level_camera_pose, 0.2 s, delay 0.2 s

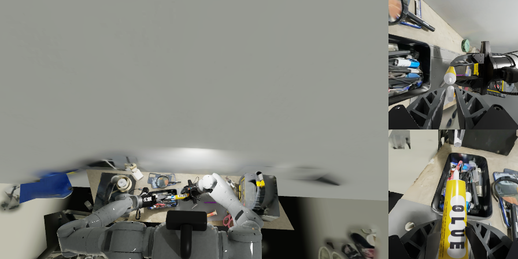R -55 1403 317, -70 70 -17, -25 -2 97, 32. L -160 1342 290, 82 51 24, 50 -86 10, 11. Camera 1485, 1 87 50, 100 -1 0
R486851329430570483475498597032 L460836323582551524550414510011

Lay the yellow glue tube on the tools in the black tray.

R484850328428567481473498596000 L460836322583549525548413510000
